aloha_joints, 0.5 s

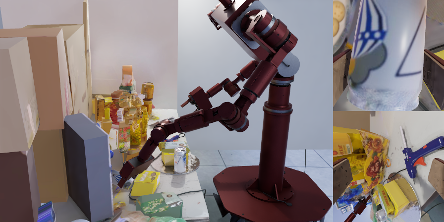R joints 98 -92 -86 -85 122 20 -44, 209 -291 172, 83 22 -51, -49 -14 -86, 74. L joints 6 76 -31 -45 -45 33 14, 557 327 93, 46 -26 -85, -63 -77 -11, 60. Camera 537 1776 934, -10 -93 -34, -99 10 0
[0.099, 1.335, -0.535, -0.786, -0.793, 0.574, 0.239, 0.81, 1.717, -1.608, -1.503, -1.477, 2.133, 0.347, -0.766, 1.00]

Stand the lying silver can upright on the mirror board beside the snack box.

[0.308, 1.102, -0.487, -1.480, -0.315, 0.776, 0.199, 0.26, 1.718, -1.611, -1.508, -1.478, 2.128, 0.342, -0.767, 1.00]
